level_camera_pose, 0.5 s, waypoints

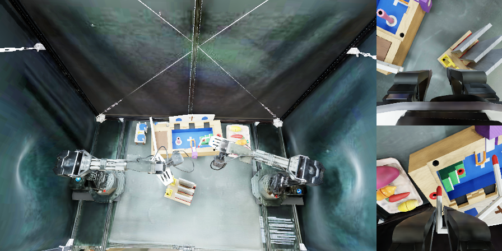R 202 1053 400, -5 90 43, -94 -18 27, 7. L -78 1039 233, 25 96 14, 49 0 -87, 24. Camera 1249, 2 90 43, 100 -3 0
R550763350495590543406482527007 L481760308525596514549500413024

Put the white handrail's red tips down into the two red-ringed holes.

R554763363498571570400494503000 L481760308524596514549500413024
